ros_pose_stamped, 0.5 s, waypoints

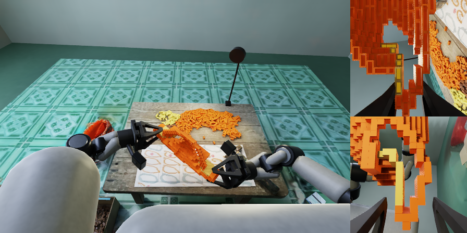R 305 -49 146, -19 96 18, 2 19 -98, 54. L 442 118 181, 36 -91 -18, 2 20 -98, 27. Base. Camera 66 58 641, 70 1 -71, 0 -100 -1
right_pose: {position: {x: 0.3049, y: -0.0488, z: 0.1461}, orientation: {x: -0.634, y: -0.080, z: 0.053, w: 0.767}}
right_gripper: {position: 0.0542}
left_pose: {position: {x: 0.4421, y: 0.1185, z: 0.1811}, orientation: {x: -0.111, y: 0.759, z: -0.624, w: 0.148}}
left_gripper: {position: 0.0271}
base: {forward: 0.0000, left: 0.0000, turn_left: 0.000}

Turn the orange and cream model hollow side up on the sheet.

right_pose: {position: {x: 0.3072, y: -0.0657, z: 0.1430}, orientation: {x: -0.630, y: -0.082, z: 0.053, w: 0.771}}
right_gripper: {position: 0.0549}
left_gripper: {position: 0.0071}
base: {forward: -0.0002, left: -0.0001, turn_left: -0.001}
